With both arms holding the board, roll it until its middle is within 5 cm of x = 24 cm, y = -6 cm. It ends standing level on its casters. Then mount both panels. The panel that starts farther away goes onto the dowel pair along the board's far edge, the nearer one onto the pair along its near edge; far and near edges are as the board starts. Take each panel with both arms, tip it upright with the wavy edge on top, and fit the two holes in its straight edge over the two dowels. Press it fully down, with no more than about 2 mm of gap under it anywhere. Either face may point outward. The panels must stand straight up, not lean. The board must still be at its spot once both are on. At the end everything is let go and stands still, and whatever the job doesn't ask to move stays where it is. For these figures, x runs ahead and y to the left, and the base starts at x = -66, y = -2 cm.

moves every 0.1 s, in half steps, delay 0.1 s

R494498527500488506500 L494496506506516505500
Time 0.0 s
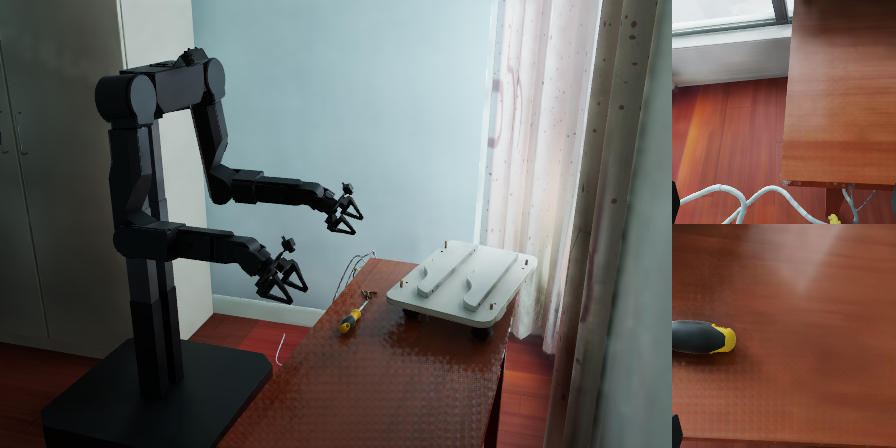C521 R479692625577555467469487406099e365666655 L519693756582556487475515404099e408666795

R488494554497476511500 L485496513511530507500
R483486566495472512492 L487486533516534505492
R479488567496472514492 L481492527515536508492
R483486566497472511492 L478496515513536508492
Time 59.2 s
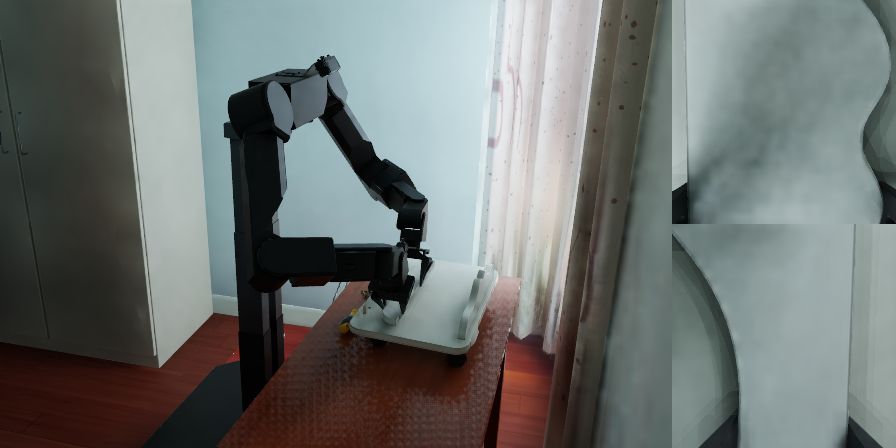C521 R538701624512593534594500465046e470641566 L548701663490594467406502534081e540647754

R498454501 L498454501501500502490
R500438500501500504490 L498436501500500506490
R499428503506498506490 L499422496499502509490
R505424503508498512490 L501416497500502513490
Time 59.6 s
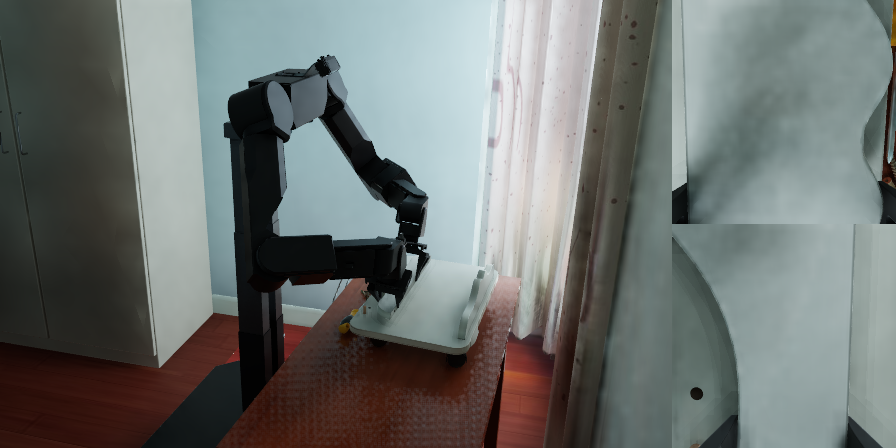C521 R534696625505594535593508465046e471640565 L545695664483595472406494534081e542645754

R503420501510498518490 L496414499502502520490e558446503
R508450499504498507490e531460473 L501444497499502511490e545456504
R508478499e517472482 L510470499497504497490
R497490499 L497488497
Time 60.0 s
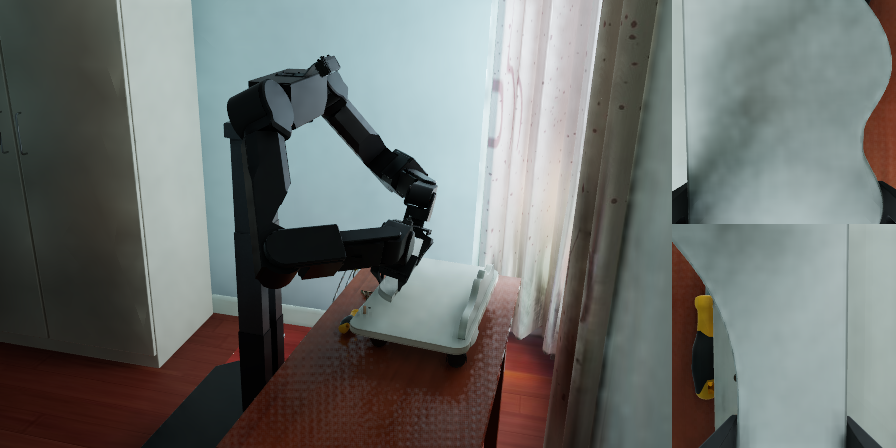C521 R535685626497591541591519464045e475635562 L545684665473593475408482534081e550639754

R498490501 L495490497
R500490500 L497488497
R500490500 L497488497
R502492499 L497490499
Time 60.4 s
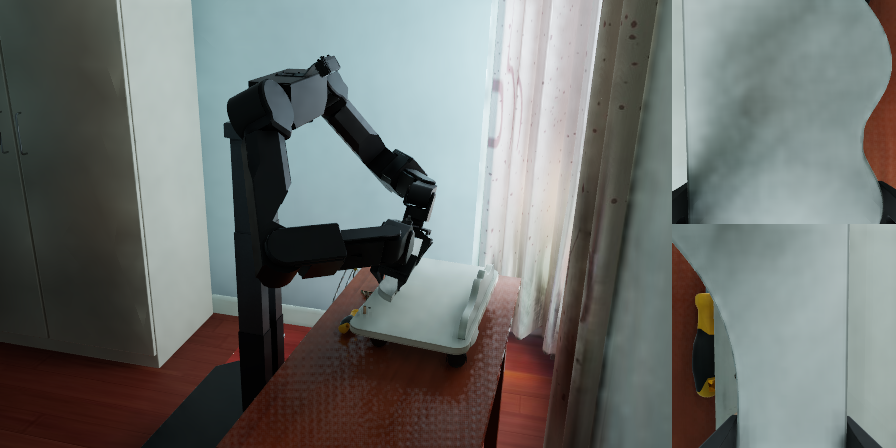C521 R535685625497592540591519464045e475634561 L545684664473593475407482533081e549639754

R502494499 L497492499
R503496501 L497492499
R500496500 L499494498
hold
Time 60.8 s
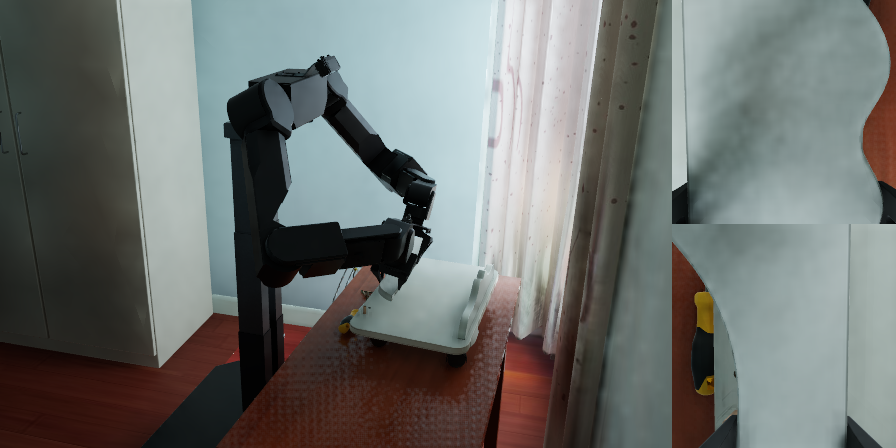C521 R535684625497592539592518465045e475633561 L545683664474593474407483534081e549639754

hold
hold
R500500500500500500523
R500500500500500500523
R502500499500502500521
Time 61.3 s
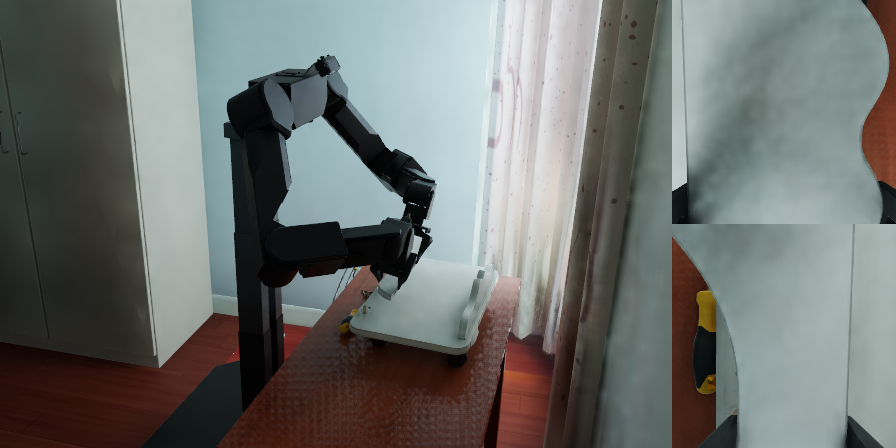C521 R534684626497592540593518467055e475633560 L544682664474593473408484535081e549639754

R507500496500504500505 L504506501
R504500494 L504506501
R503502497 L505506503
R503502497 L503506503
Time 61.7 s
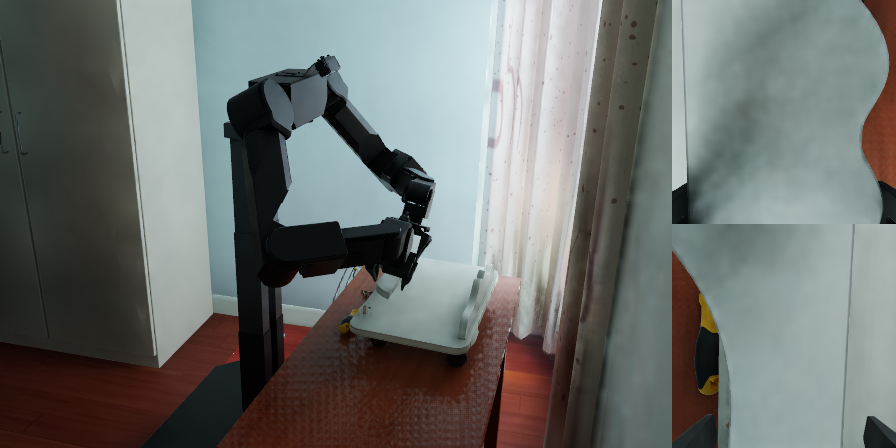C521 R534684626497592540593518467067e475633560 L544682664474593473408484536081e549639754

R501502497493500485500 L503506501
R501502496488500470500 L503504501
R487498504492500467508
R480502502490500468508
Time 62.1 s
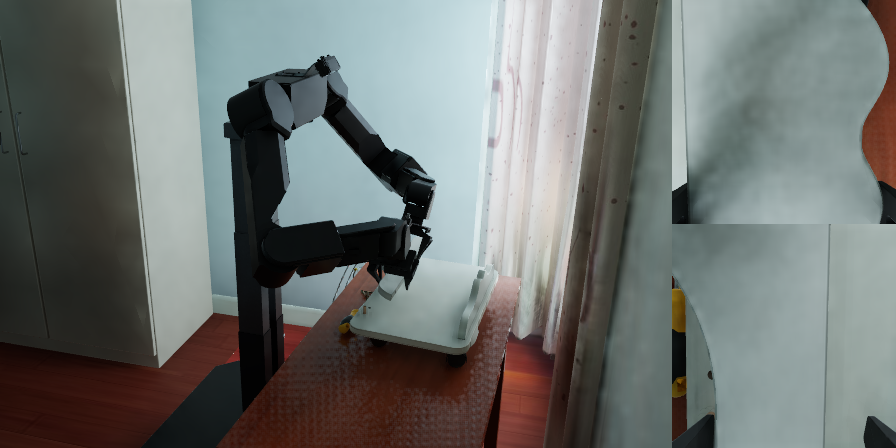C521 R537684625511594533594501465069e472634560 L545683664474593473408484534081e549639754

R480500504490498468508e447506498
R481500506490498468505e449506497
R480500504488498468500
R478502509490498468500
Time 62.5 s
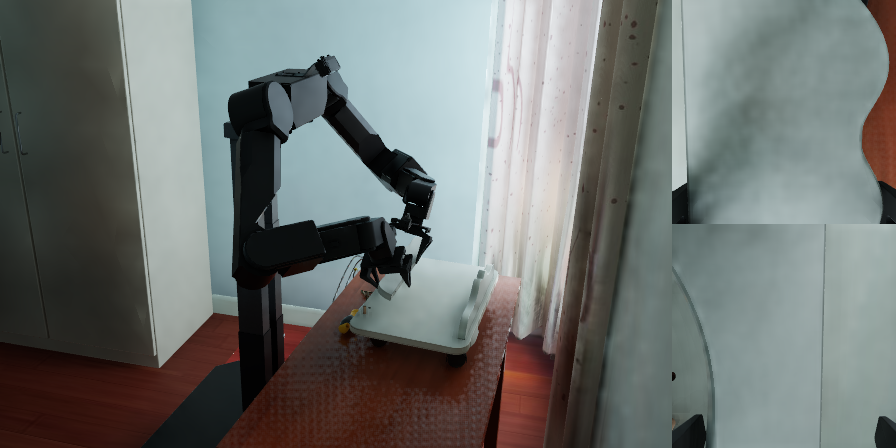C521 R537684623536590524590473466077e463635560 L545683664474593473408484534081e549639754

R480502509490498468500
R477504507490500470500
R478504505490500470500
R477506507490498470500
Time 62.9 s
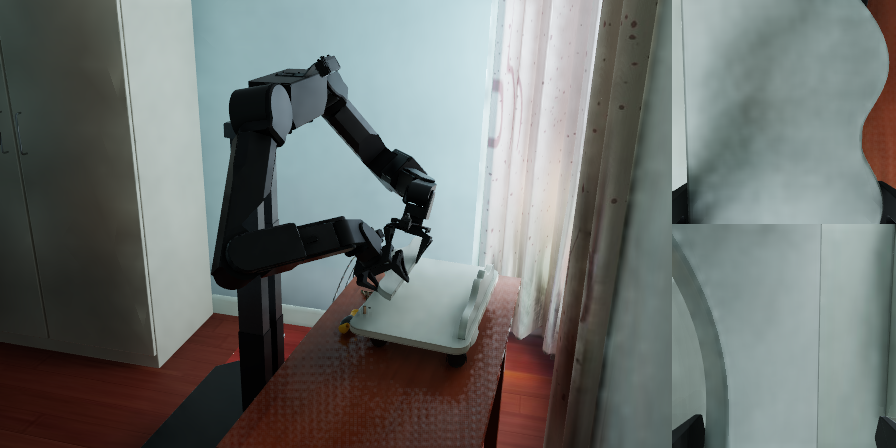C521 R538684623560579515579446470078e454638562 L545683664474593474408484534081e549639754

R477508507488498470500
R475512508489500472500
R474516510490498474500
R476518510490498474500
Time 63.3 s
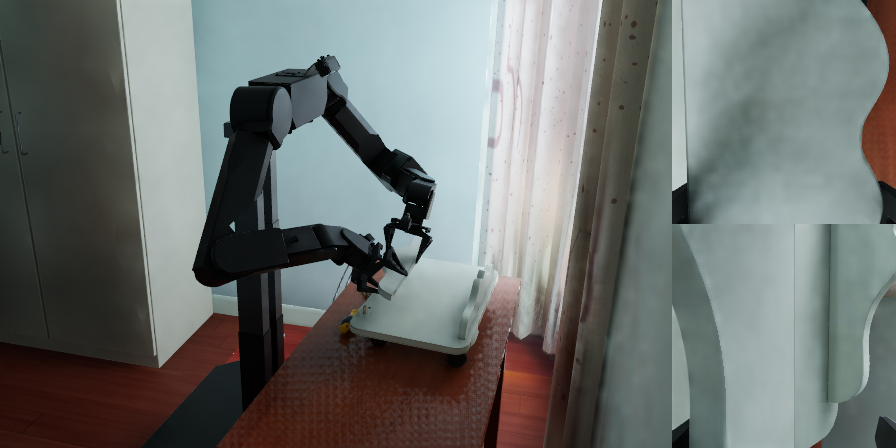C521 R538681622580560507559423476078e446639564 L545683664474593474408484534081e549639754

R479522507490500474495
R476530503488502476495
R477530507488502475488
R480530509490500474491
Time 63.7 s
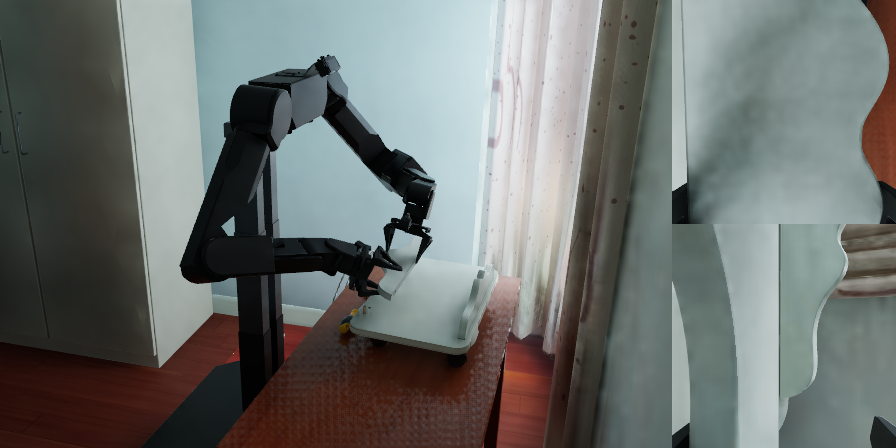C521 R538679622593537503536408485071e440641567 L545683664474593474408484534081e549639754

R479534507488500476486
R482532502486502475491
R482534504493502490460
R487532504499502504460
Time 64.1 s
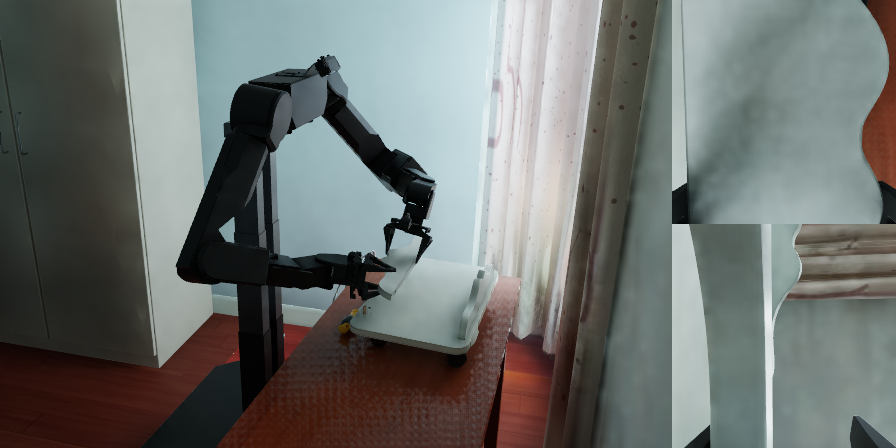C521 R537680622599515500515401494048e437645572 L545683664474593473408484534081e549639754

R487516504501500504460
R490504507503500501480
R490504507503500501482
R492504507503500501482
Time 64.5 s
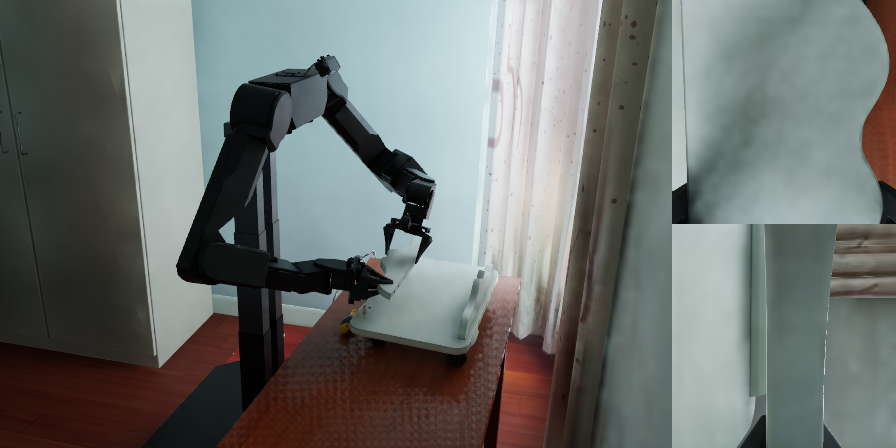C521 R536683622599516500516401495019e437646573 L544683664473593473408484535081e549639754

R492504507503500501482
R493502504
R495502504
hold
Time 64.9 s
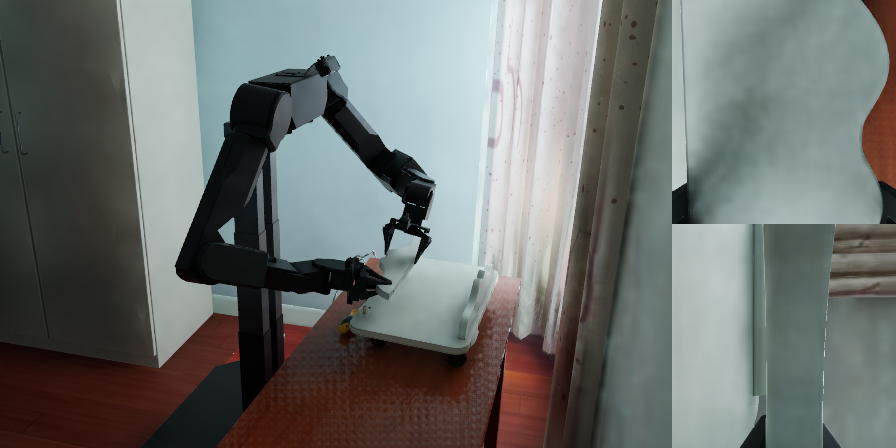C521 R535684622599516500516402494019e436646573 L544683664473593474408483535081e549639754

hold
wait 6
L502498499499500498520
L502498499499500498520
L502498499500500500518
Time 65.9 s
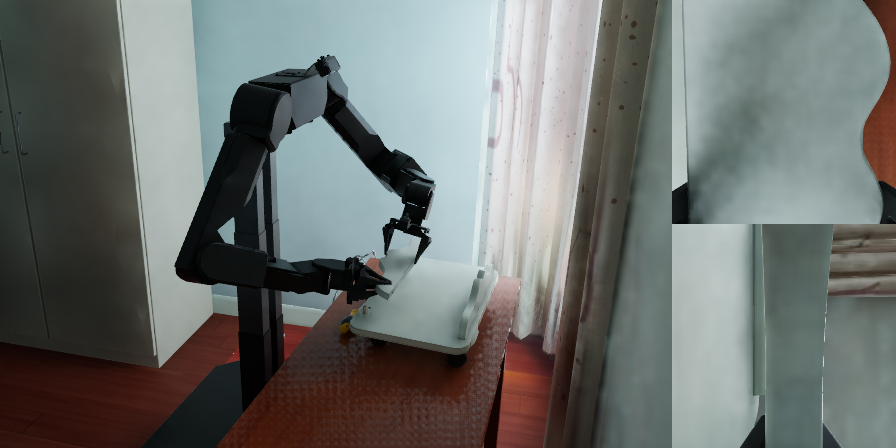C521 R535684622599517500517402494019e436646573 L544683664473593473408483535089e549639754

R504496501
R506496498
R506496498
R504496499
R504496499 L507502517493500485500
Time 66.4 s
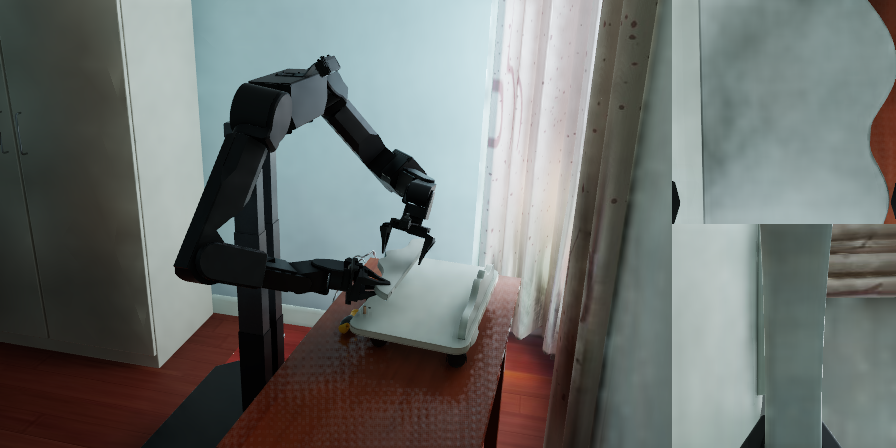C521 R534684623599517500517402494019e436646573 L544683664473593473408484535099e549639755

R504496499 L517502534488500468500
R504496501 L515502552489500466500e481480573
R504496501 L511504555490500468500e479478572
R504496499 L505502547489504466495
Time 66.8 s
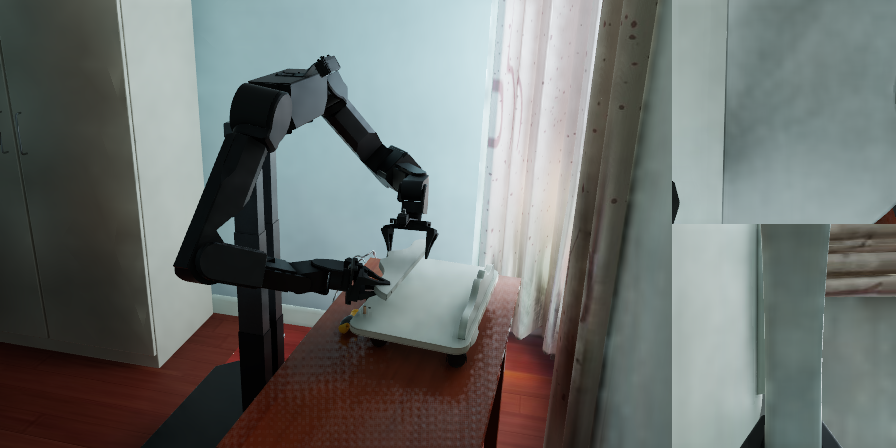C521 R534684622599517500517402494019e435646573 L551683669496594465406508534100e546637763

R504496499 L494504540486502469495
R502498499 L495502537486502471494
L503498537488502468500
L502498533488500468495
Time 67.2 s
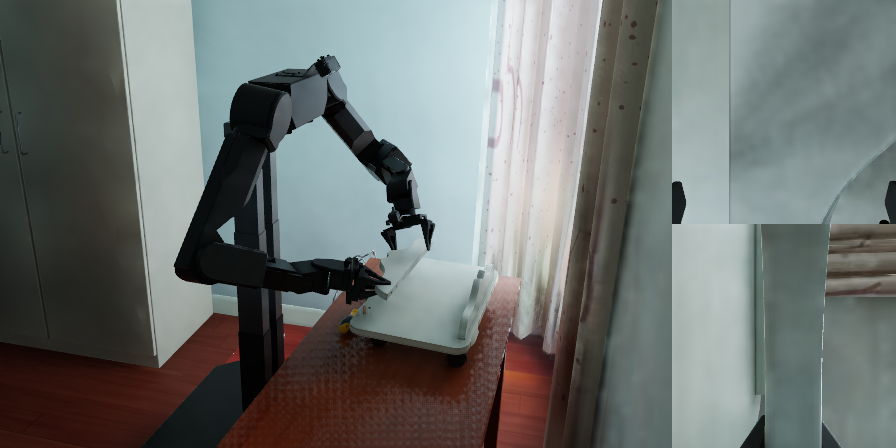C521 R535684622599517500517402494019e436646573 L554683676520588456413536533092e539635774

L496500533486500471500
L495502529486502471494
L497504530488502468500
L494506527488500470494
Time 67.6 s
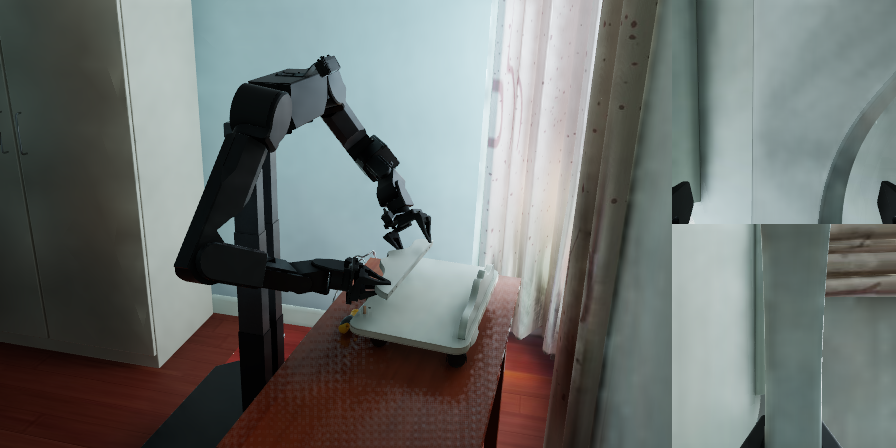C521 R535684622599517500517402494019e436646573 L558682681542574447426562528085e532634783

L488510527491500471500
L490510520490502470495
L488518521489502472500
L489526525491500473492
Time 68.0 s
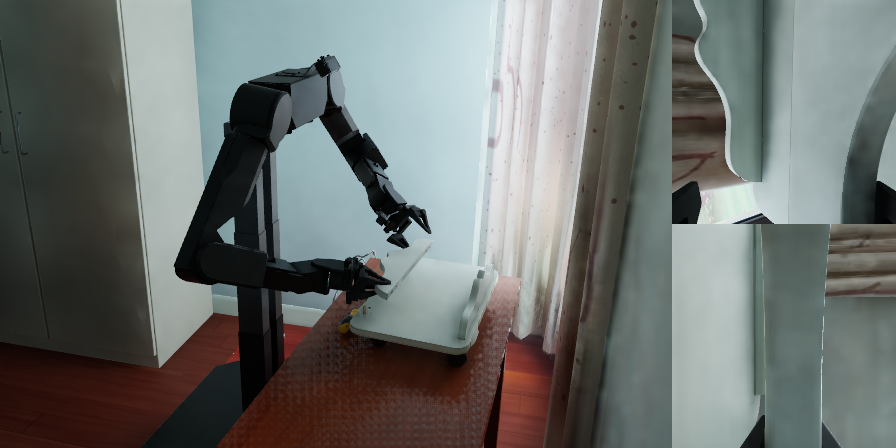C521 R535683622599516500516402494019e436646573 L560679683560552439447583518078e524634788

L494530527495500472493
L492530521493500473489
L495530516493498473492
L493530511493498471489
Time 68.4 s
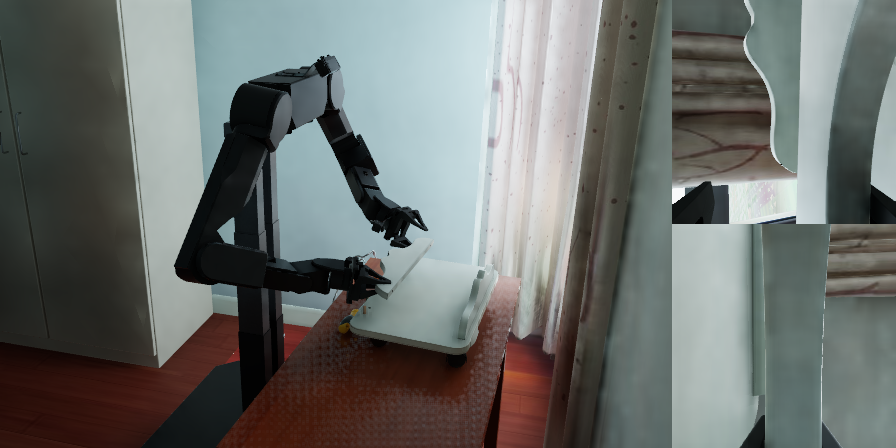C521 R535683622599516500516402494019e436646573 L561678687571529436470595510064e519636789

L490528503489500472493
L490530503496500489460
L492528502503498501460e481514493
L492512501501500502460e485508499
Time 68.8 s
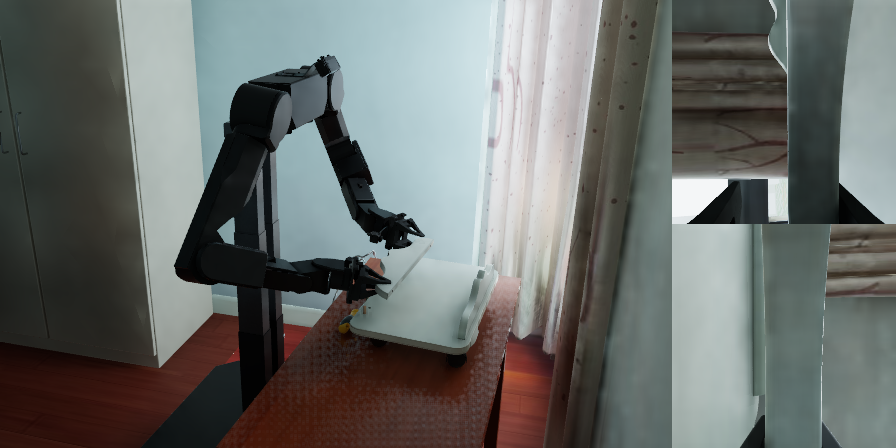C521 R535683623599516500516401494019e436646573 L561681688574514434487599506030e515640787

R499506498 L492504496499500503480
R499506498 L494500496498500501483
R499504498 L494500496498500501483
R499504498 L494502496498500501483
L496500501
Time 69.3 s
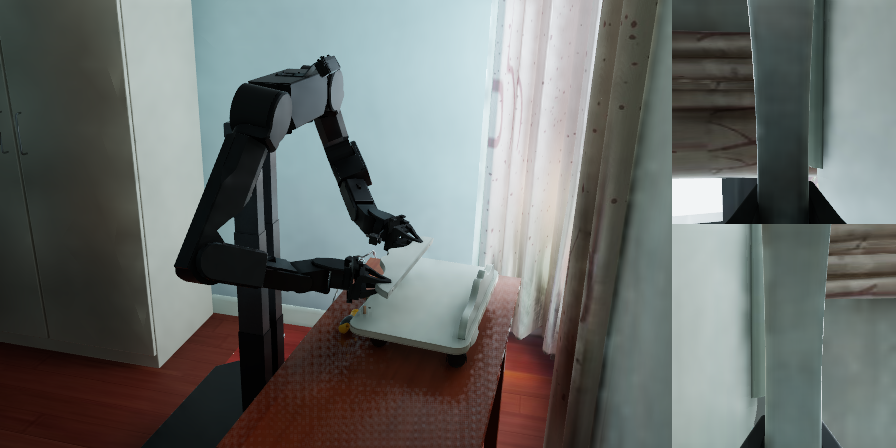C521 R535683623599516500516401494019e436646573 L561683688574515435485599506018e513640787

L500500506
L504498511
L505498515
L504498513
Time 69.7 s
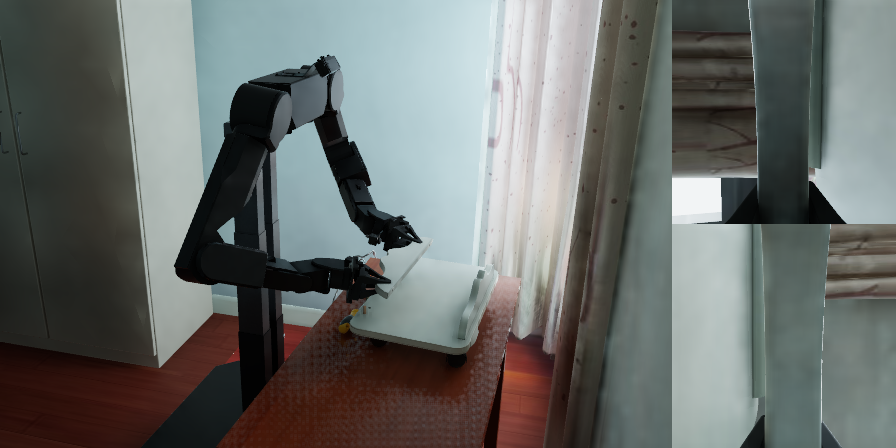C521 R535683623599516500516402494019e436646573 L560683688574515434485599506018e513641787

L504496511
L506496511
L506496511
L506496511
L504496511
L505496509
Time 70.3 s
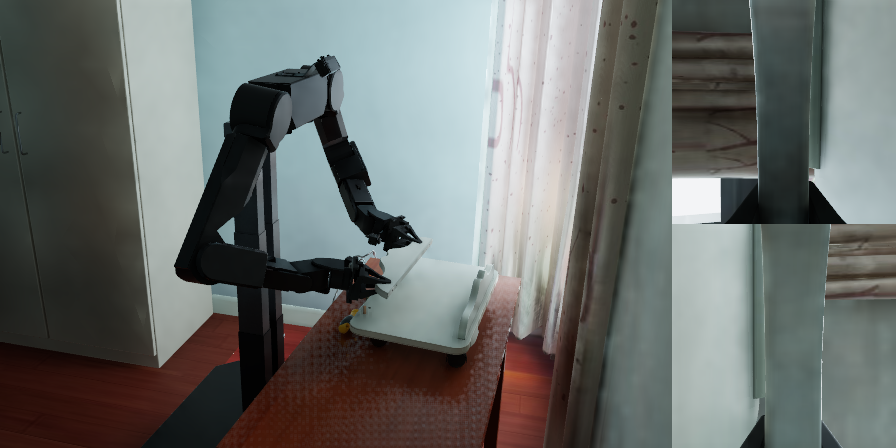C521 R535683623599516500516402494019e436646574 L560683689574515434485599505018e513640787

L504496507
L506496504
L506496504
L505496503
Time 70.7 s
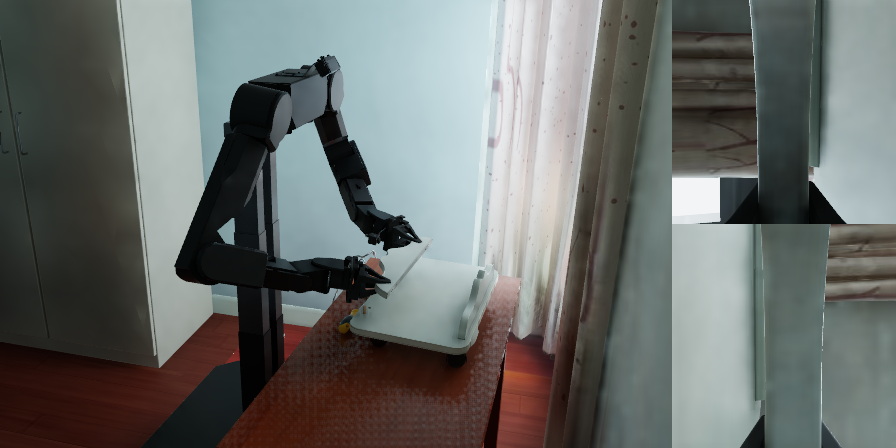C521 R535683624599517501517402493019e436646574 L560683689574515434485599506018e513640788

L503496503
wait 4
R473502507502500508490 L474500510502498508490
R446502515505498517490 L446500521507498517490
R430506516509498520490 L431500522508500518490
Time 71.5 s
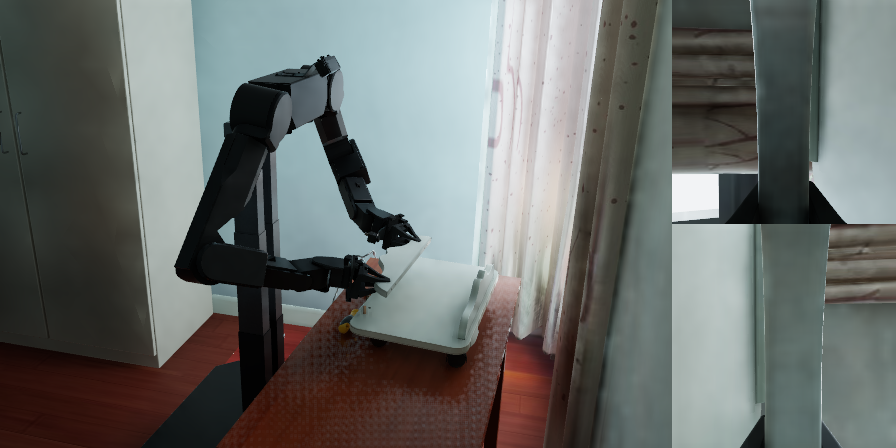C521 R533683626598519502519402492019e435646574 L558683691574518435482598507018e512638790

R423508516509500520490 L429500521506502519490
R423508516507500521490 L428504523508502518490
R427508515507500521490 L430502524507500517490
R425512514507498523490 L430506523509500520490
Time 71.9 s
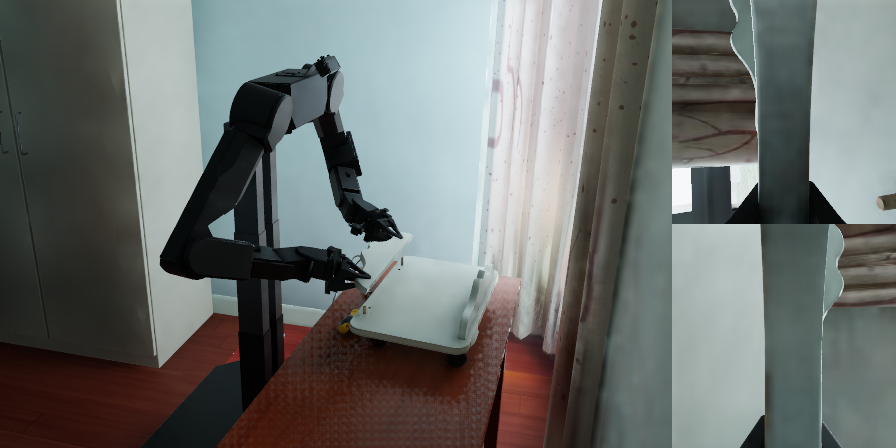C521 R521683630595530504531406487019e429642572 L545682696572530437470595511018e509633795

R423514514508500525490 L426510524510500524490
R432510511507500521490 L438508522506500519490
R432522511507500527490 L438518522508500525490
R432528511508500531490 L438526522511502528490
